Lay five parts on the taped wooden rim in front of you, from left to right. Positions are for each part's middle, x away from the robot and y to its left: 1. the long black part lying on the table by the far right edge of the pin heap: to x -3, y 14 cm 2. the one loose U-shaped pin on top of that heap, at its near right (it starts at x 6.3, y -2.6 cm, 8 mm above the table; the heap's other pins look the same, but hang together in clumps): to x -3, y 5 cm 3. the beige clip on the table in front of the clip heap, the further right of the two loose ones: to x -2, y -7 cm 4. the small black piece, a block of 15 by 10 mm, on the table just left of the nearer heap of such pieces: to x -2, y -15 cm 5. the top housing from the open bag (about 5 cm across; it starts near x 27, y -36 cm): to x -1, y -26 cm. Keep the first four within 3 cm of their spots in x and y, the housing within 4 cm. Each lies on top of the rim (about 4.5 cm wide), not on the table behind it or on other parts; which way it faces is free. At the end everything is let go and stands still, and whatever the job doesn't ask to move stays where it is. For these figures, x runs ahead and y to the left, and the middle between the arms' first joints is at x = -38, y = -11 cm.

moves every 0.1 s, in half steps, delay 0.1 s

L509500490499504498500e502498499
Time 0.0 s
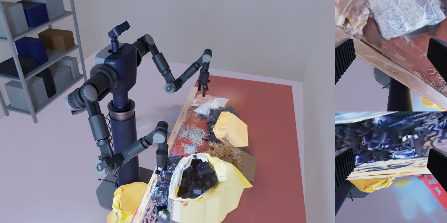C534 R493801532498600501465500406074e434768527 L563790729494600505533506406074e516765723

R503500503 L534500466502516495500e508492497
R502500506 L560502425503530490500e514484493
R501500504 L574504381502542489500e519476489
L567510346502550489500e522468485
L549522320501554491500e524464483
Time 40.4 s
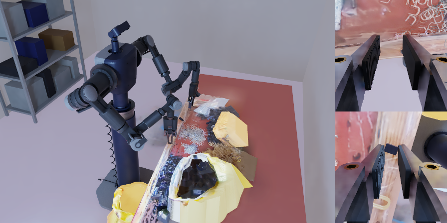C534 R505825631500600499400500509015e450774585 L542797699493599509458505409025e517772735

R501504497
R502504499
R500500500
hold
R500500500
R499498498
hold
R499500498500500500540
R500498500500500500540
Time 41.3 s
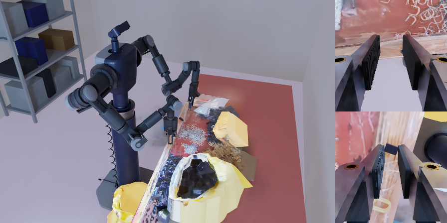C534 R505825631500600499400500509022e451773583 L542797699493599509458505409025e517772735

R500488500500500500540
R500478500500500500526
R507460489500500500513e527476480
R514444480500500500506e537468472
R532434454
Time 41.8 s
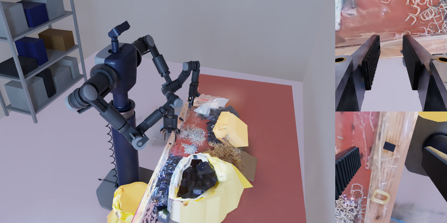C534 R505818629499600499400499509065e455769581 L542797699493599509458505409025e517772735

R541430442
R545428437
R545428437
R543428437
R543428437e537442455
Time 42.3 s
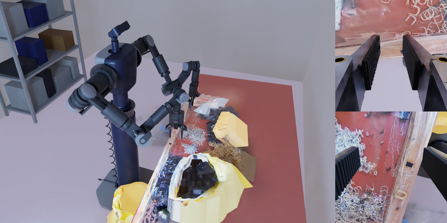C534 R516799613499600499400499508065e464758572 L542797699493599509458505409025e517772735

R541432442e533442456
R538436441
R521464469
R507488491
hold
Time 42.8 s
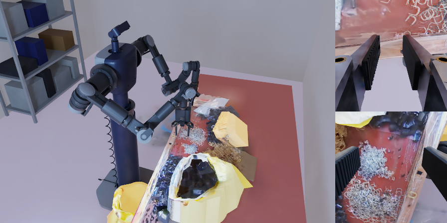C534 R523787603500600499400500510065e470748566 L542797699493599509458505409025e517772735

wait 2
R506498498501502497500e500500500
R528490494502512495500e502498506
R554482485505526492500e508492516
R576474474508538486500e510490522
R588470461508546486500e513486525
R591470447510552488500e515480531
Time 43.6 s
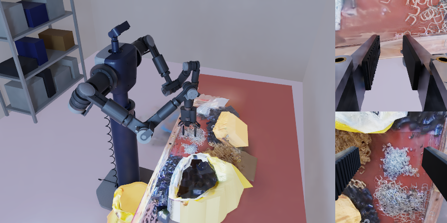C534 R538783596509600501407508537065e472746570 L542797699493599509458505409025e517772735

R589476434511558490500e516480532
R576488423511562494500e517476534
R560500414509560497500e517474534
R541514415509558501500e515474535
R520530420507554508500e514472533
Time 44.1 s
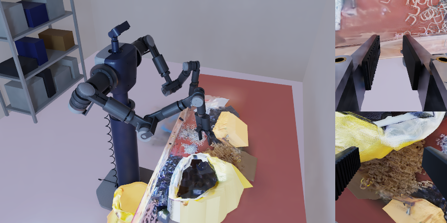C534 R557782573516599500443509582065e476741578 L542797699493599509458505409025e517772735

R503544433506548511500e514474531
R490550444507542512500e510478526
R480554458505534513500e510478522
R475552473503526514500e508482521
R476544487504520511500e506484517
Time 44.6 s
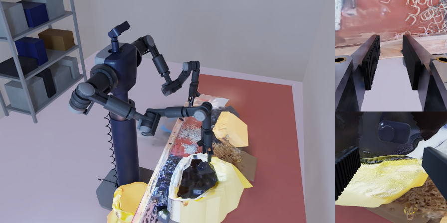C534 R554795557504600498476503597065e478735584 L542797699493599509458505409025e517772735

R481532494503514509500e504488511
R487518498502506506500e502492506
R496506501e501498502
hold
hold
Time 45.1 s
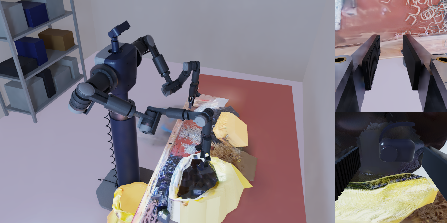C534 R552799556500600500483500598065e479733587 L542797699493599509458505409025e517772735

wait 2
R499518504500502500500e500502511
R495552510500506500500e494510530
R492560518501506502500e493512534
R493532515e496506518
R498506507
hold
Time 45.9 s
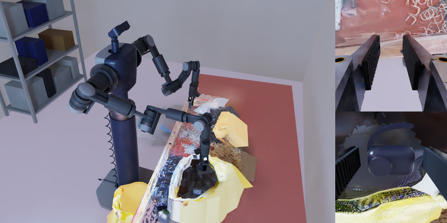C534 R551808558500600499486501599065e478735591 L542797699493599509458505409025e517772735

hold
hold
R500500500500500500476
R500500500499500498476
R500500500500500500483
R501502502500500500495
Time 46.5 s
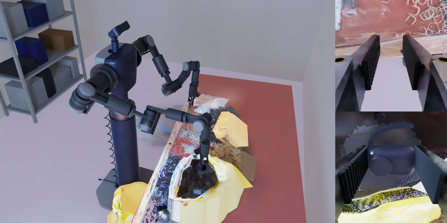C534 R551808558500600499486501599047e478735592 L542797699493599509458505409025e517772735

R501500497500500500495
R500500500500500500494
R500486500500500500504
R498474501
R487458511e492518503
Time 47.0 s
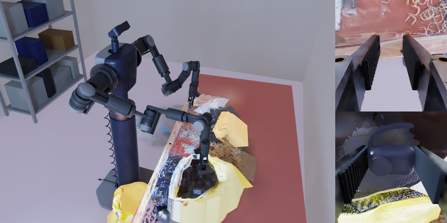C534 R550806558499600500486500599047e478736592 L542797699493599509458505409025e517772735

R474448522e486530509
R459446528
R451442539
R453446541e479540508
R455452535e483534500
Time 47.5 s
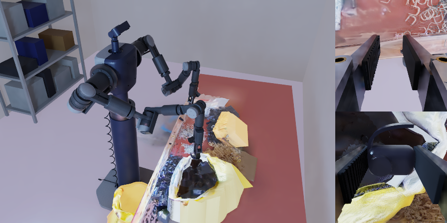C534 R539790568499600501486499599047e475741595 L542797699493599509458505409025e517772735

R476474515
R496496499
hold
hold
hold
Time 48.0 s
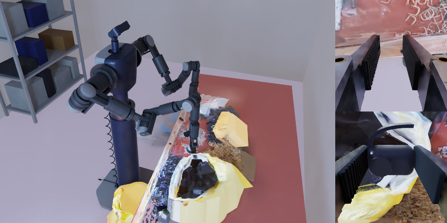C534 R536787570500600499486500599047e471748595 L542797699493599509458505409025e517772735

hold
R494510502499496498500e491516499
R478540510497484499500e471552498
R452578526494468500500e441594496
R420608550492452501500e409626497
R392622578494440502500e380636499
R369620601497432503500e364628501
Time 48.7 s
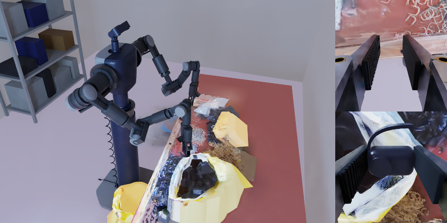C534 R522807582502600496452504587047e456766595 L542797699493599509458505409025e517772735

R357604614502432506500e363606503
R368580604507444506500e382576505
R409548565504466505500e422544503
R462520525501488502500e468516501
R493504505
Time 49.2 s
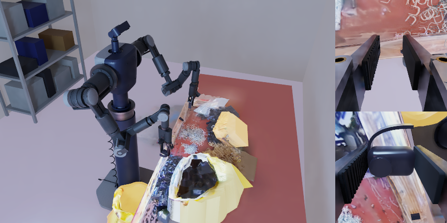C534 R496824603500600499420500560047e432785595 L542797699493599509458505409025e517772735

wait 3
R500502500
R500504500
R500504500e504504464
R500506500e506504453
R501506491
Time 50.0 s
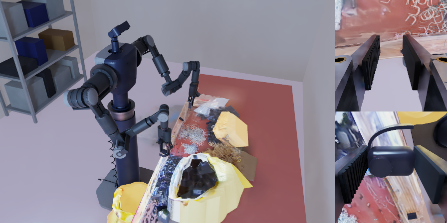C534 R496824603500600500420500561047e432786592 L542797699493599509458505409025e517772735

R501506496
R500500500
R500500500
hold
R500500500
R500496500
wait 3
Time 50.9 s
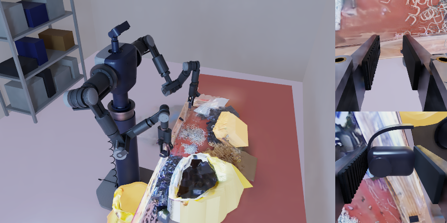C534 R496824603500600500420500560047e433786589 L542797699493599509458505409025e517772735

hold
R500500500500500500518
R500500500500500500518
R500490500500500500513e512496470
R500478500e520492461
R503458490
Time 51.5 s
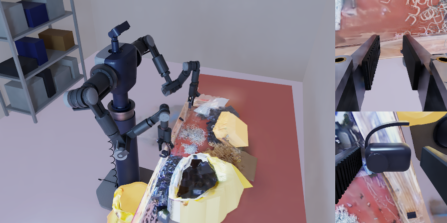C534 R496822603500600500420500561062e435785585 L542797699493599509458505409025e517772735

R504440492
R507428474
R509422454e555464429
R510422439e557454394
R512424421
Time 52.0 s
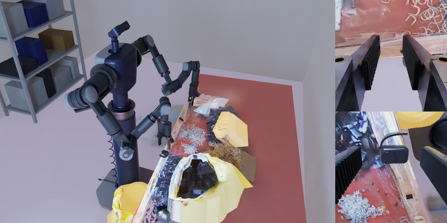C534 R495804596499600501420499560062e445778575 L542797699493599509458505409025e517772735

R512430428
R509436437
R506464464e519472459
R506490487
hold
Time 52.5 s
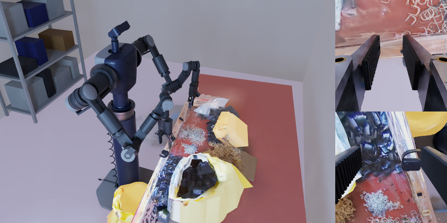C534 R497792584500600500420500560062e453769560 L542797699493599509458505409025e517772735

hold
hold
hold
hold
hold
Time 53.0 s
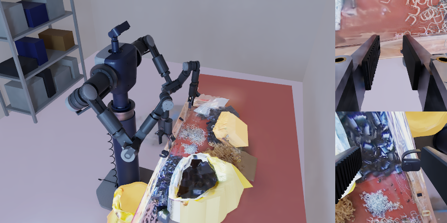C534 R497792584500600500420500560062e453769560 L542797699493599509458505409025e517772735

hold
hold
hold
hold
hold
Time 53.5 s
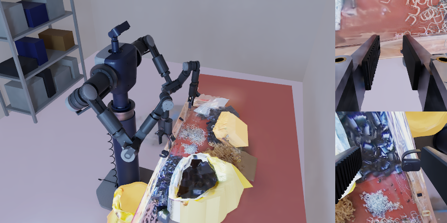C534 R497792584500600500420500560062e453769560 L542797699493599509458505409025e517772735

hold
hold
hold
hold
hold
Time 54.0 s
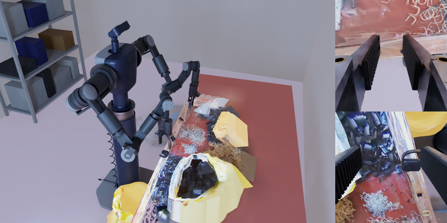C534 R497792584500600500420500561062e453769560 L542797699493599509458505409025e517772735

done
